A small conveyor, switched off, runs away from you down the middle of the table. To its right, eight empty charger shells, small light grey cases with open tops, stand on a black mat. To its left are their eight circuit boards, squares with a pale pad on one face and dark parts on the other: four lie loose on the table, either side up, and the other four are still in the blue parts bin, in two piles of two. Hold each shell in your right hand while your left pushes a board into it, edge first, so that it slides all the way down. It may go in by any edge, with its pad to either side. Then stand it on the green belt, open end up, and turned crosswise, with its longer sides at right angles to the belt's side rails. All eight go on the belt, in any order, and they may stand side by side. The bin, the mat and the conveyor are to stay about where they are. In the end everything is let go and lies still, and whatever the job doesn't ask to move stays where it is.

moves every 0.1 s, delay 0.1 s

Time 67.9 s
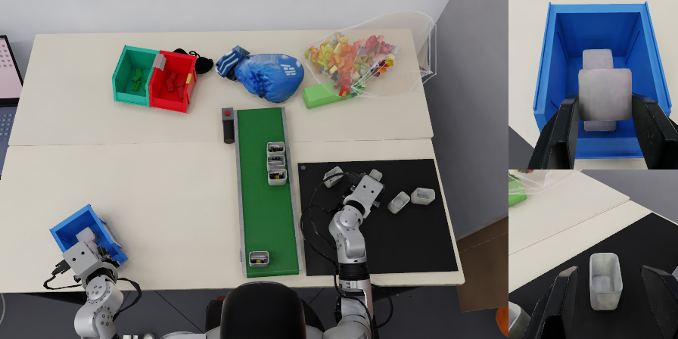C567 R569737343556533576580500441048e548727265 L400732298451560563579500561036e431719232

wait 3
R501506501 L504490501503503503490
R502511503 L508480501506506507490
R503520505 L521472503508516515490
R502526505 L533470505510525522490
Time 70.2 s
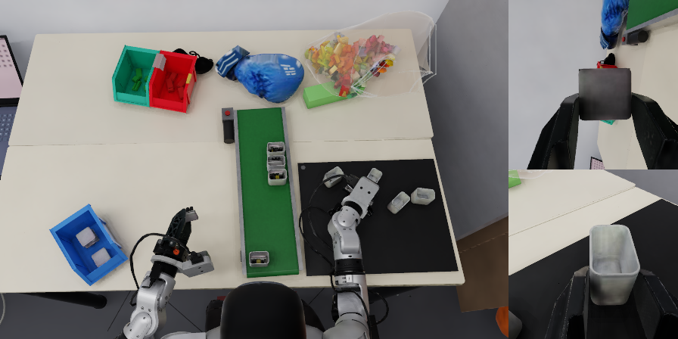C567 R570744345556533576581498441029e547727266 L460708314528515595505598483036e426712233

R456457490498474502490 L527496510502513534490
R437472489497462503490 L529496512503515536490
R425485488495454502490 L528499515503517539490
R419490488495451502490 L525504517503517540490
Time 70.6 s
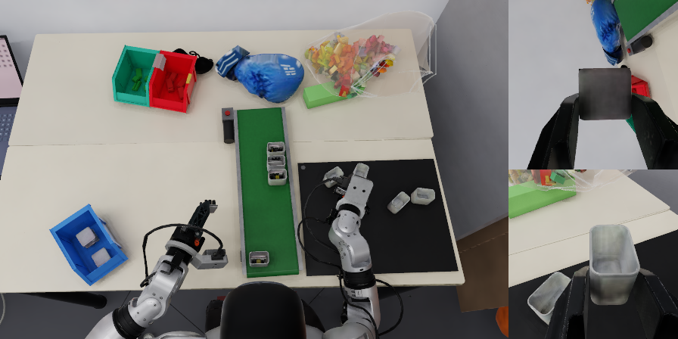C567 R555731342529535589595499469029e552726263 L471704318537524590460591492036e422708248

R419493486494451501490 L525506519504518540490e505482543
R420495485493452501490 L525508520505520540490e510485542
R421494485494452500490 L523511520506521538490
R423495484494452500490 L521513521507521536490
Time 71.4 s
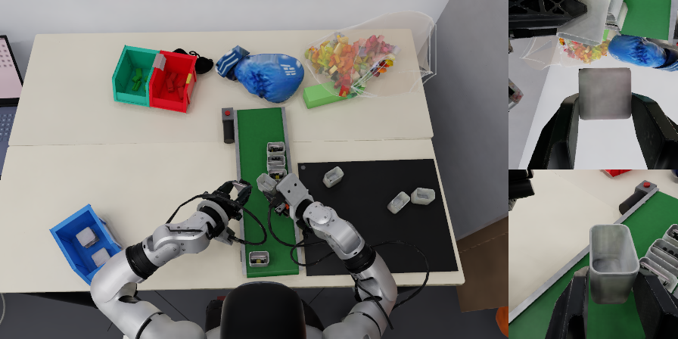C567 R498724333430546554561500579029e557713277 L490708330551545573414525544036e429696275

R480501496497487499490 L503504510505507508490
R494499500499495500490 L501497507504503503490
R501498502 L500494505
R501495504 L501493504
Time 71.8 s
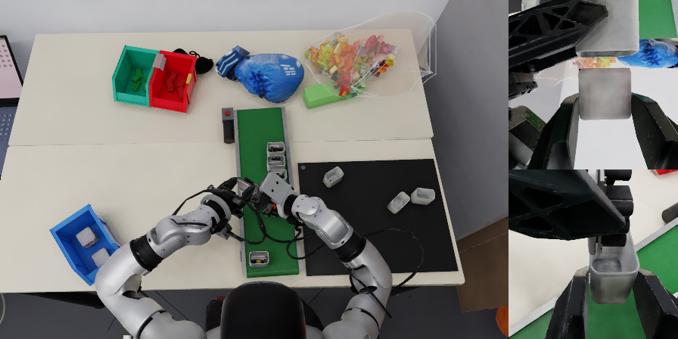C567 R492726331425549543551502586029e554710281 L490711332552547571416517551036e430696277

R502495505 L500493504
R502495504 L501493504
R501495503 L501493503
R501496503 L500495502
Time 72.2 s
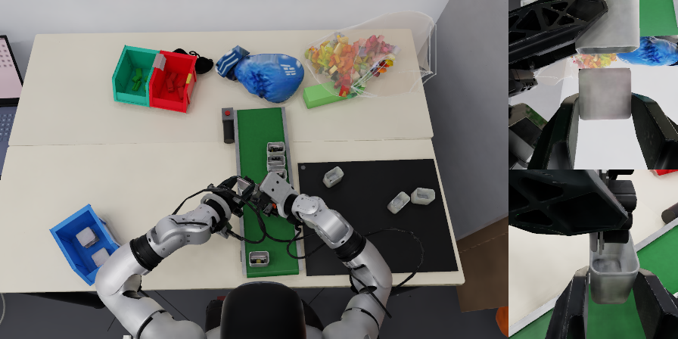C567 R492725331425549544551502586029e554710281 L490710333552547571416517551036e430695277

R501498502 L500497501
L500497501
L500498501
hold
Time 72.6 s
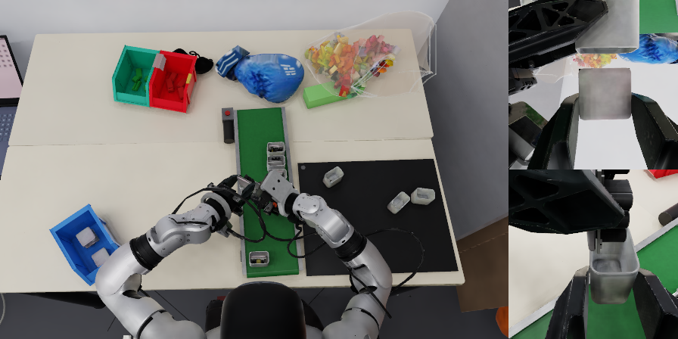C567 R493725332424548544551502586029e554710281 L490709333553546572416517551036e430695277

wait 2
L500502501
L500504502
L501507503
L502510502
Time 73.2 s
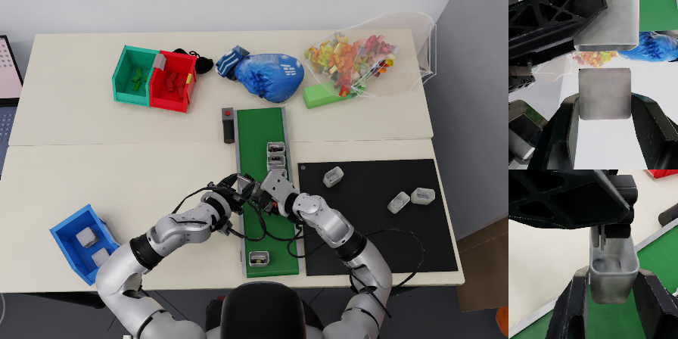C567 R493724332424548544551502586029e554710281 L490709334553545572416517551036e430695277

L502512501
L502511500
L501511498
L501510495
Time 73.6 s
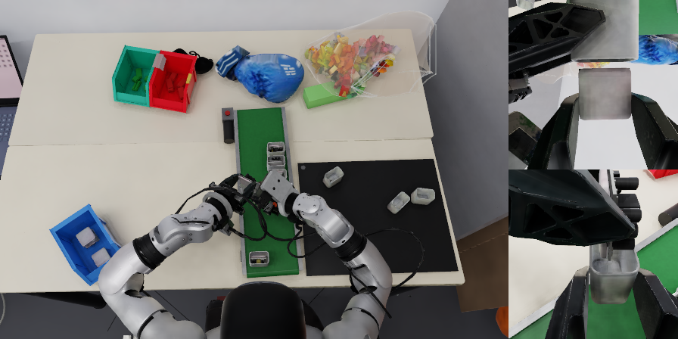C567 R493724332424548544551502586029e554710281 L491712334552545572415517550036e431697278

L501511495
L502511496
L501511498
L503509497
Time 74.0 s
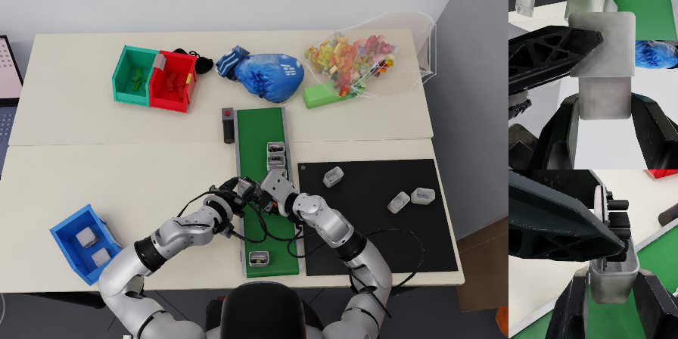C567 R493724332424548545552502586029e554710281 L491715334552545573415517550036e431699277

L502507497
L502505497
L502504497
L502503498
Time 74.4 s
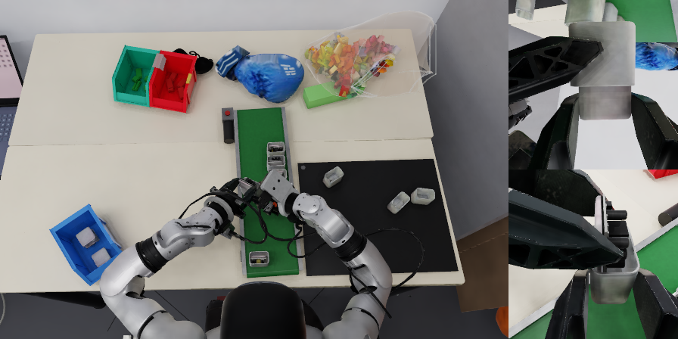C567 R493724332424548545552502586029e554710281 L491716333552545573415517550036e431699277

L502503498
L502503498
L501503498
L501502498
hold
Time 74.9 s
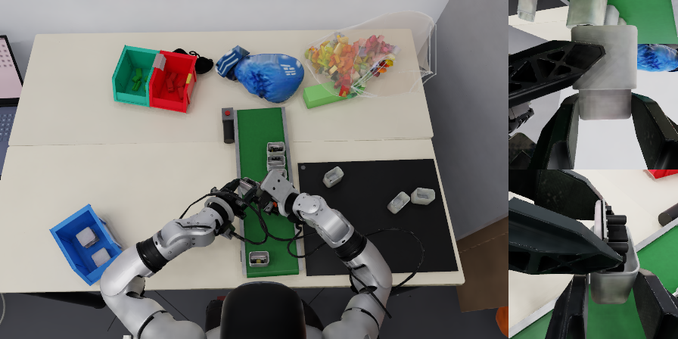C567 R493724332424548545552502586029e554710281 L492717333552545572415517551036e431700277

hold
hold
hold
L500501500500500500515
L499500500500500500515
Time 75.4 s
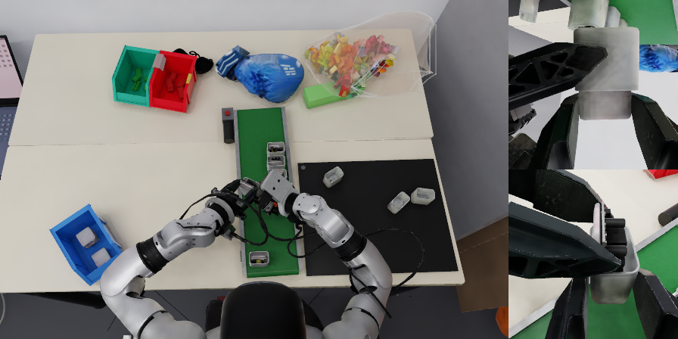C567 R493724332424548545552502586029e554710281 L492717333553545572416517551038e431700277

L499500500500500500511
hold
hold
hold
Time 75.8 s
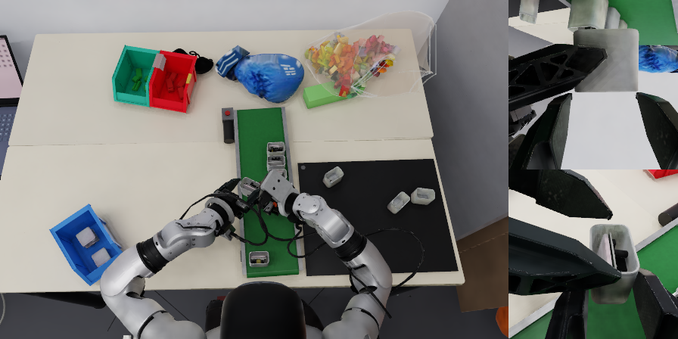C567 R493724332424548545552502586029e554710281 L492717333553545572416517551050e430700276

hold
L492494493495495492500
L484489485491489485500
R505500491501496501490 L473485479485481471500
R509499481502492502490 L469482477483476462500
R516498466503485504490 L464483481482473455500
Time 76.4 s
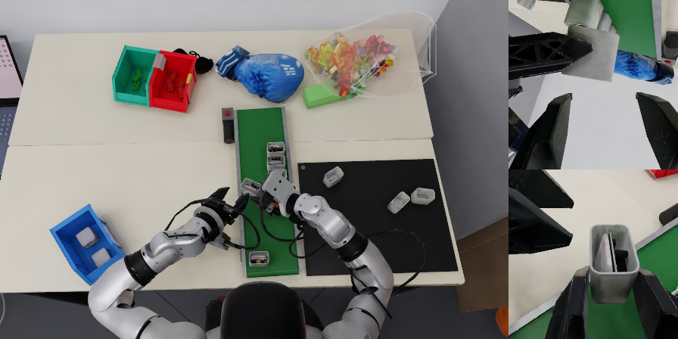C567 R494725330423548543550502587029e556710279 L484716327549545574414540533050e425700268

R519496457504481507490 L464481485484472452500
R522495450504477508490 L463483489486473451500
R522492447505475509490 L462484492488473451500
R523492447505475509490 L460486494490473451500
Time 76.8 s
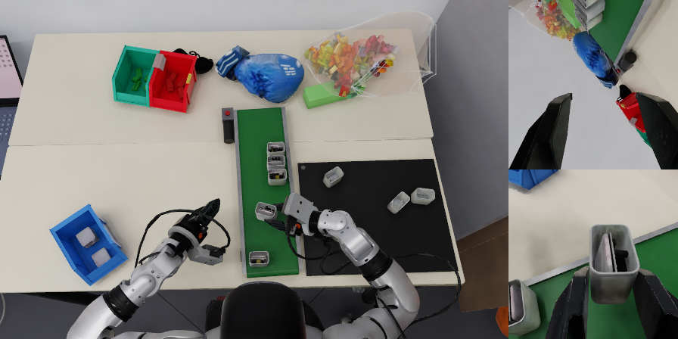C567 R503726316413542526530503595029e567710268 L470714320545537581446584491050e420700250

R523493448504476509490 L459487494490474450500
R520501457504480507490 L456491493490474451500
R517509466503484506490 L454496492489474452500
R511518481502492503490 L450502491487472453500
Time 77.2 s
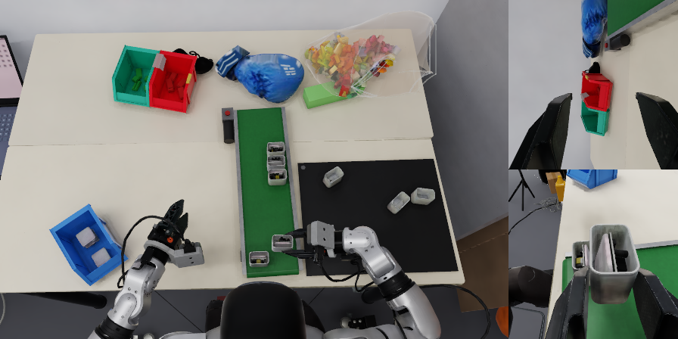C567 R511726297405532501501501600029e573709257 L452712317531523592518594470050e423708234

R506523491501496502490 L449507489485471454500
R502524497 L448512487484468457500
R501525497 L448516485483466459500
R501521497 L448520484481462462500
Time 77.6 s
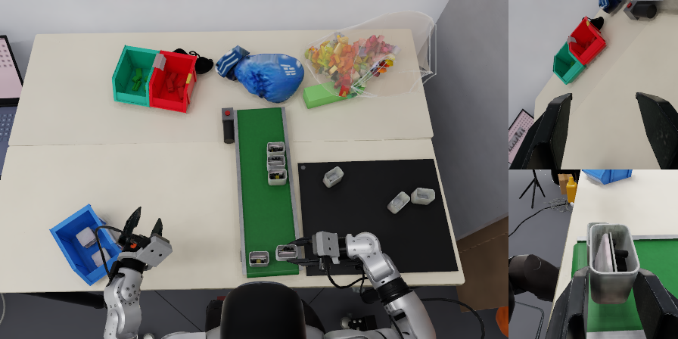C567 R512732296405530498497498600029e571712254 L435713314510525596568568475050e429715229

R501518496 L447523483479460464500
R501515496 L448528482478459468500
R501514496 L448532480477458469500
R501512497 L455533481478462473500
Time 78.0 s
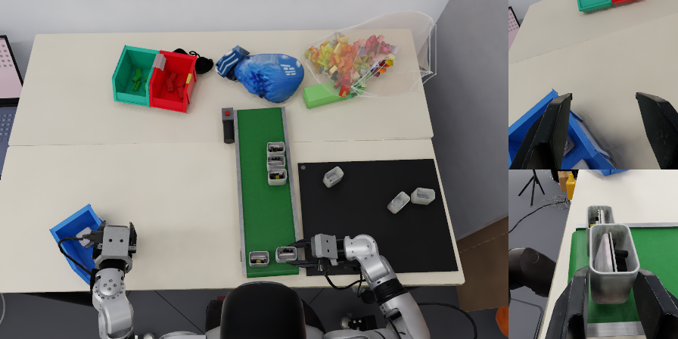C567 R512737296405530498497497600029e570715254 L416718311480545587595530507050e429719238

R501511496 L463531482480467476500
R500509496 L472530486483472475500
R500508496 L472527491487471475500
R500506496 L477527494487476479500
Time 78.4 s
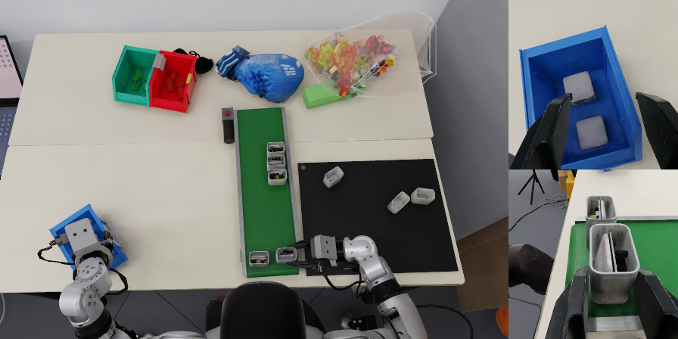C567 R512740296405531498497497600029e569716254 L399727305462571560587506549050e425713247

R500505496 L483528496488483483500e491483507
R500504496 L491519497491492491500e492486499
R500503496 L497510498495497496500
R500503496 L503505501
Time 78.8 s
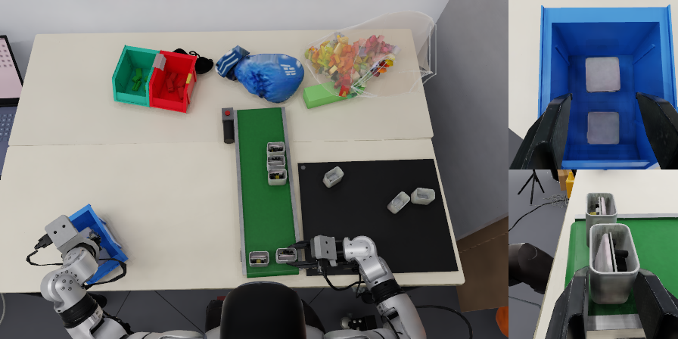C567 R513740296405531498497497600029e569716254 L394734304464581546579500562050e423710250

R500503496 L502501501
R500502497
hold
hold
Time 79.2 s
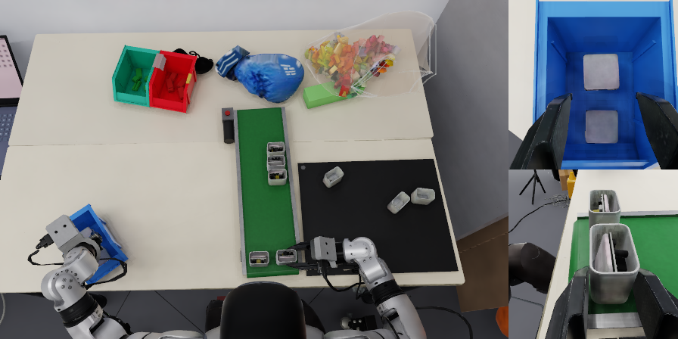C567 R513741295405531498497499600029e569716254 L395734304465582545579500561050e423709250

hold
hold
hold
hold
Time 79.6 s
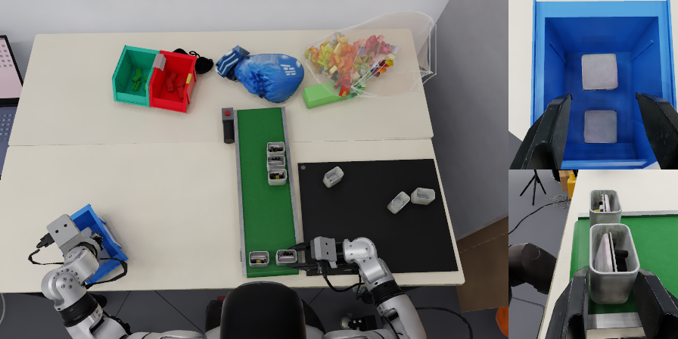C567 R513741295405530498497499600029e569716254 L395734304465582546579500561050e423709250

R500500500500501500523 L499504501
R500500500500500500523 L498508502
R499489500500500500516 L494516503
R499479501 L493524505e499499493
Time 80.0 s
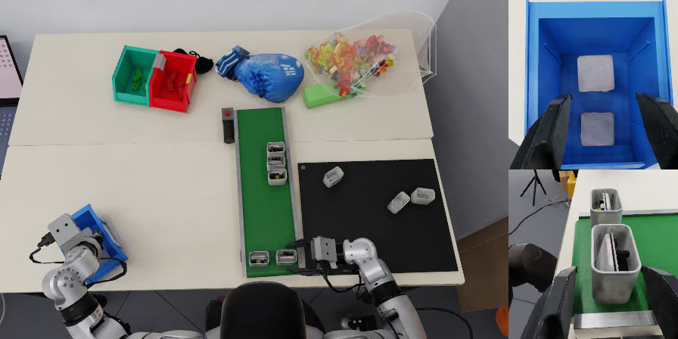C567 R513740295405530497497500600051e570715253 L395736306467582547580498560050e423709250

R501463503500502499500 L492525505e499498494
R503452506500504499500 L493522506
R516464523500514496500 L494515506
R528481539500523494500 L495511504
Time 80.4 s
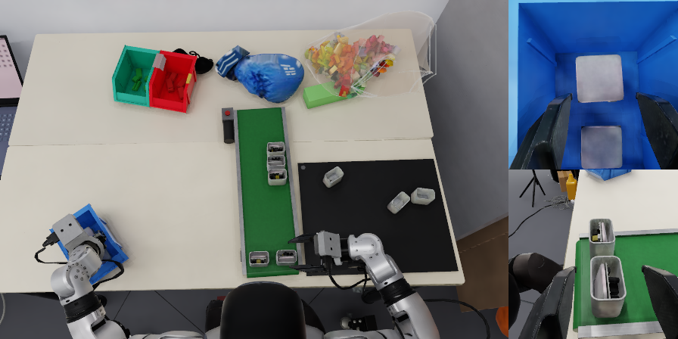C567 R514729296405532500501501600051e573710254 L394743307467582546580499560050e422709249

R538499550499530492505 L497506502500499501493
R542508553498532491505 L497502501501499501493
R543511554498533491505 L499501500501499501476
R545512554497533491500 L499501500500500500479
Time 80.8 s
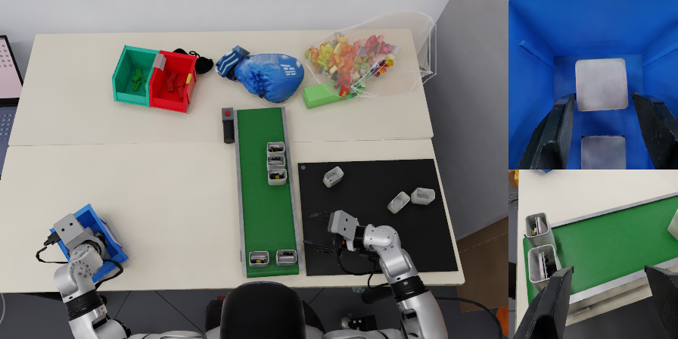C567 R525729311413540529532502595056e574706255 L393745308466582546580499561040e423709250

R546514553496533491500 L499500500500500500487
R547515552495533491500 L499501499500500500488
R543516547494530491500 L499487499500499501488
R541516542493528492500 L499472499
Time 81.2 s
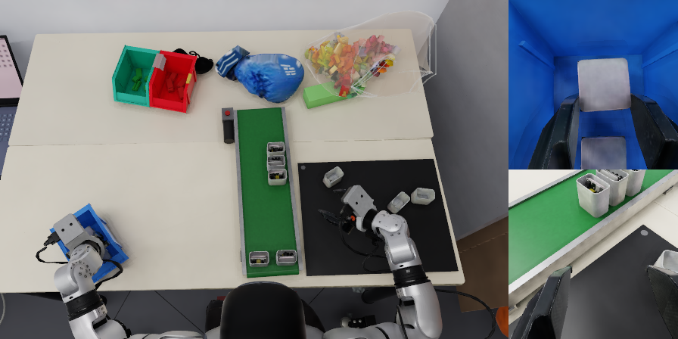C567 R540733332436550559568502573057e572706261 L392745308465582546579500561036e422709250

R534513532494522493505 L501466500
R529511525495518494505 L502465501
R520507514497511496500 L502480500e495487501
R512503507499506497500 L501491500e496490498
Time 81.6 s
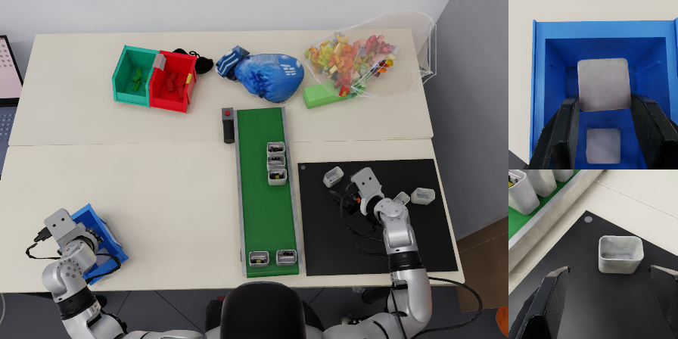C567 R548737340451556566581503558062e570707266 L392734308464581546579501561036e421706252

R507500502500502498500
R504498502
R504498502
R504498503
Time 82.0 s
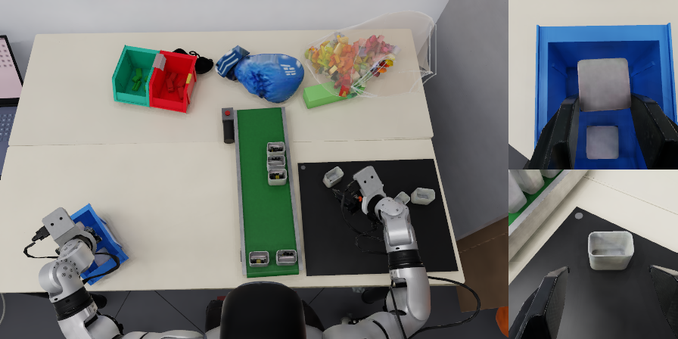C567 R550738341453558567583503556062e569707267 L392733308464581546579500561036e421704251

R503498502
R502498501
hold
hold
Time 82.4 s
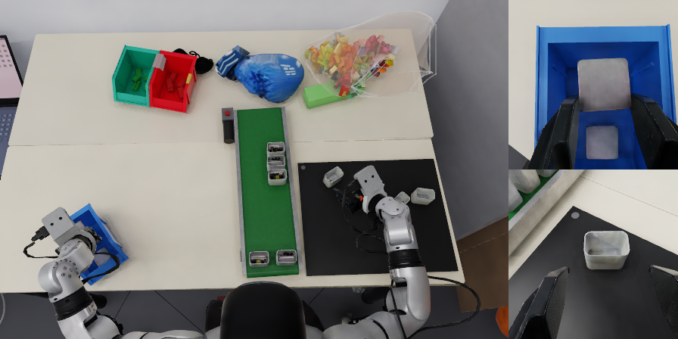C567 R550737341454558568583501555062e569707268 L392733308464581546579500561036e420704250

hold
R497506505 L505489501504507504490
R494514510500501499500 L510477503507514509490
R491523515 L523469508512529517490
R490529516 L532467512516540522490
R493527514 L538471513519547525490
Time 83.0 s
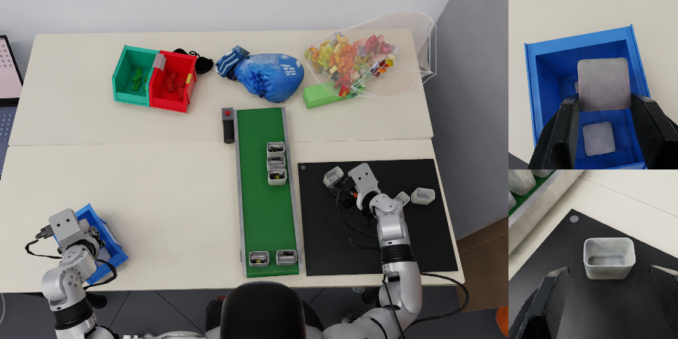C567 R547742345454557568584501555062e566709270 L397728308468574559591505542036e420703244

R495523511 L541470516521550524490
R497517507 L544471517524551524490
R496513505 L545473516525551524490
R497509503 L546478513526550524490
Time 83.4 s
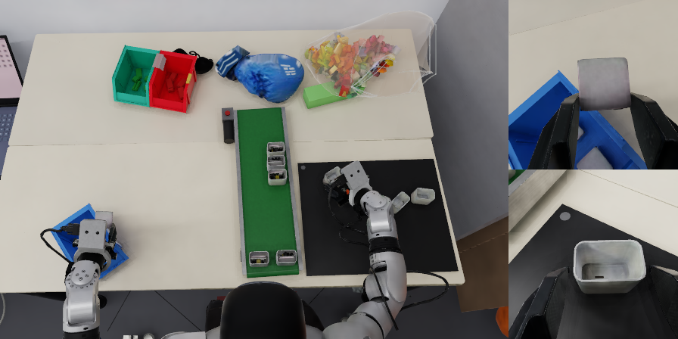C567 R546748349456558569584501554062e561711275 L412720313496551586596526489036e421701232

R496506502 L546483510525549525490
R496504501500499500490 L545488508525546527490
R496503500500498500490 L546491507525544529490
R496502500500498500474 L546494505526541531490
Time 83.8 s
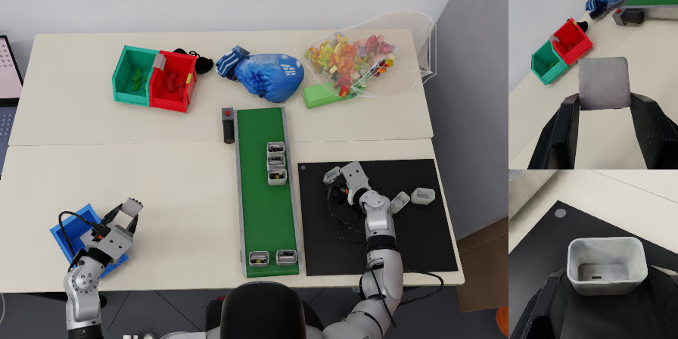C567 R546750350456558569585501553056e559711276 L428712318537527589564562455036e422705234

R496502499500499499479 L546496504526539532490
R496502499500499499486 L545498503528536534490
R495501499499499500486 L544500503529534535490
R499490498501499502486 L542501503531531536490
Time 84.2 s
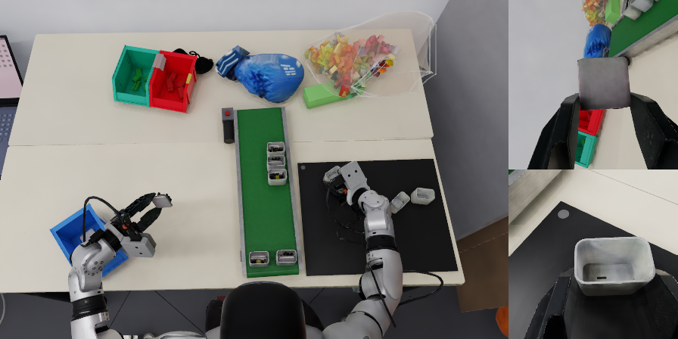C567 R545750350456558569584500554046e560711276 L447707322570519569505595470036e423708251

R501478497503500503490 L541501504532529535490
R495458493506497505490 L538502504533527535490
R490443491508494506490 L537502504533526534490
R466451485504483502490 L531502504532524531490
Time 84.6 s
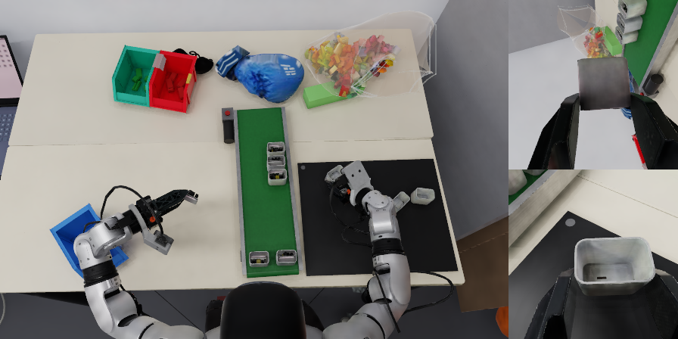C567 R545742348453555569583500556046e563710274 L460705324581523554466593511036e427708264

R445465480499474497490 L528503504530523528490
R434480476495468493490 L526508505531523529490
R434488474494467490490 L532503507534526526490
R436493473495467488490 L536502507540530524490
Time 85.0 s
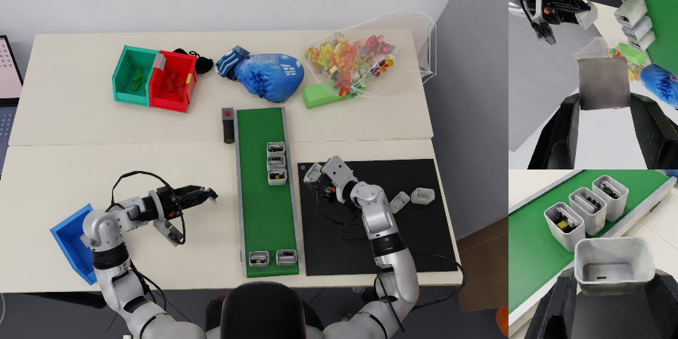C567 R524729341434558548557497582046e563704277 L472704325586534538449560561036e429701273

R436495473496466487490 L541502506542535521490
R441496475497469488490 L542507503541537516490
R447496478498471488490 L542511502538537511490
R461498484499478490490 L531515501529529506490
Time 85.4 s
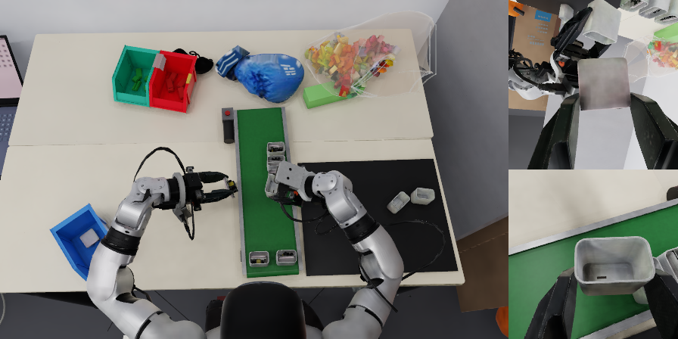C567 R500725332429568517518495598046e554699286 L486704328590539520475510596036e429690277

R471498488500483492490 L522513502522523503490
R486500495500492496490 L512508501512513501490
R495499499501497499490 L506500502507506500490
R500498502 L503497501503502499490
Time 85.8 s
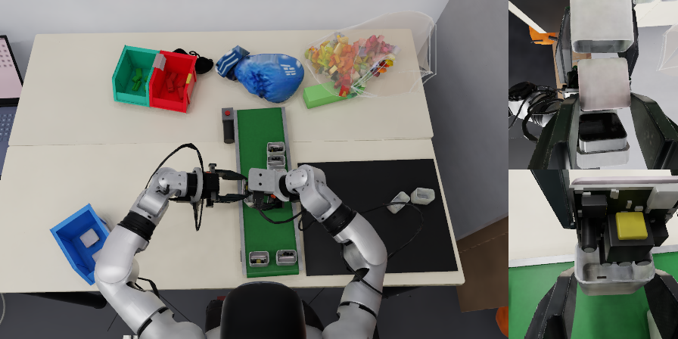C567 R493725328432573506503495600046e548696290 L490709328591540509494493600036e433687281

R499497501 L504494502503501499490
R499497501 L504493502503501499490
R499497501 L503494501
R500498502 L502496501
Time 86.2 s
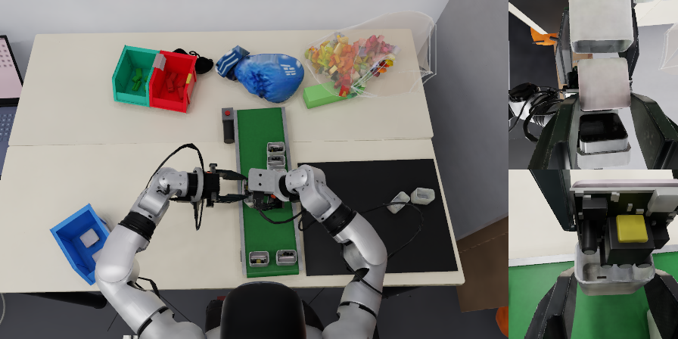C567 R493725328432573506503494600046e548696290 L491708328591540508495492600036e433687281

R500498502 L501497501
L501498501
hold
hold
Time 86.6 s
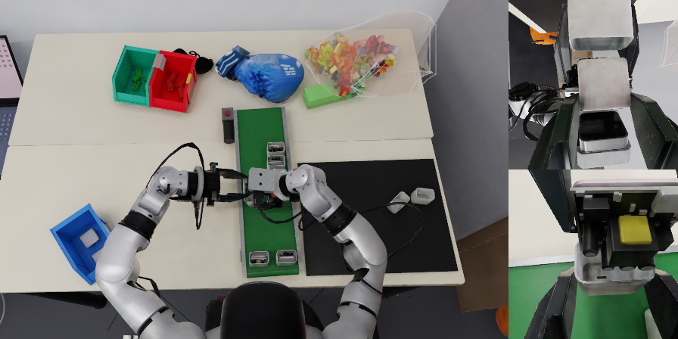C567 R493725329432573507503494600046e548696290 L491708328592539508495491599036e433687281

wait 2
L499503501
L499506501
L499509501
L500513500
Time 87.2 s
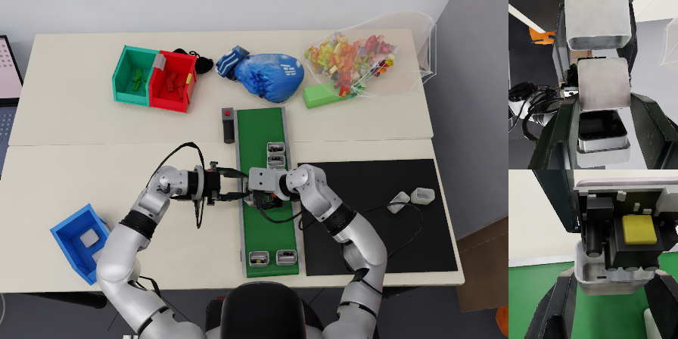C567 R493725329432573507503494600046e548696290 L491708328592539509495489599036e433687282

L499513500
L497512501e501496501
L497512501e502495502
L499512500
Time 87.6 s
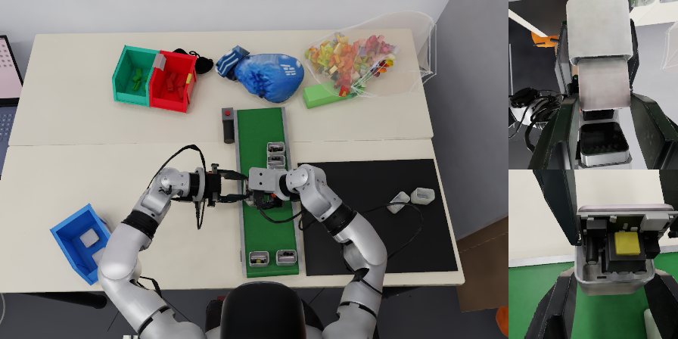C567 R493725329432573507503494600046e548696290 L491711328592539508496489599036e434687282

L500514501
L502514501
L501511501
L499507501e502498501
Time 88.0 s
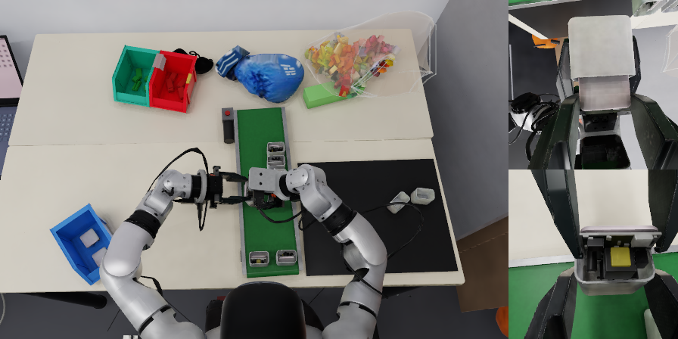C567 R493725329432573507503494600046e548696290 L492714329592539508496490599036e435687283

L499505500e501496501
L499503500
L499503500
L499502500
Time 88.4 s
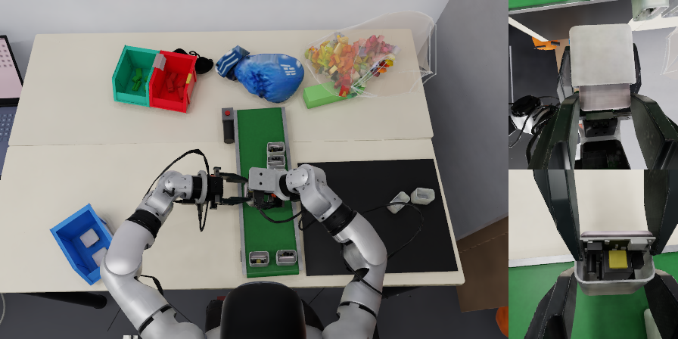C567 R493725329432573507503494600046e548696290 L492715328592539508496490599036e435687283

hold
hold
hold
hold
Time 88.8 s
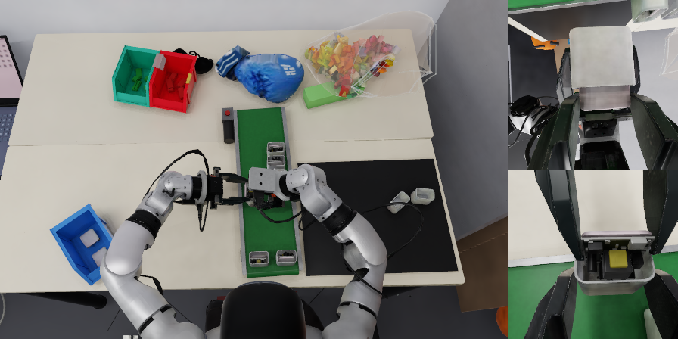C567 R493725329432573507503494600046e548696290 L492716329592539508495490599036e435687283

hold
hold
L500500500500500500516
L500500500500500500516
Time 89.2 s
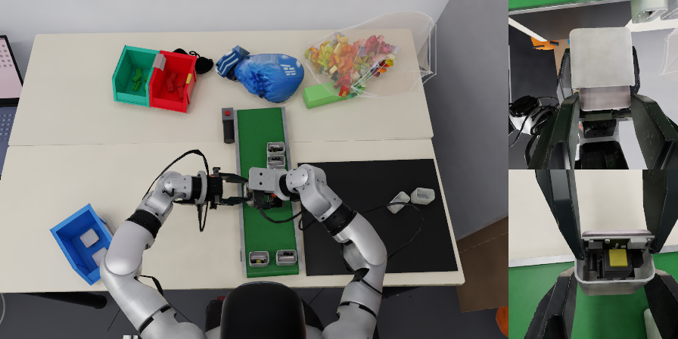C567 R493725329432573507503494600046e548696290 L492716329592539508495491599038e435687283

L500500500500500500511
hold
hold
hold
